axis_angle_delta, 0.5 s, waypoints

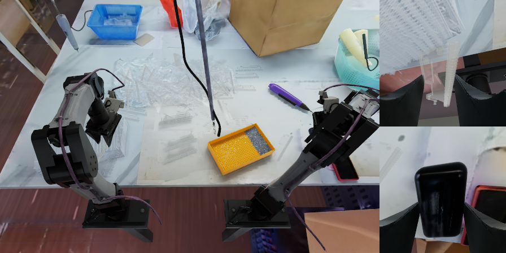R 272 -535 76, 30 7 -95, 11 -99 -4, 56. L 218 306 137, -4 -1 -100, -28 -96 2, 39. Camera -173 -2 838, 54 0 -84, 0 -100 0

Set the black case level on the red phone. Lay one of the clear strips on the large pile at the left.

right position: -7.2 -8.7 0.7; rotation: -0.29 -0.33 -0.90 5.1; gripper: 1.6
left position: 3.1 14.8 -0.4; rotation: 0.04 -0.05 1.00 28.6; gripper: 0.0
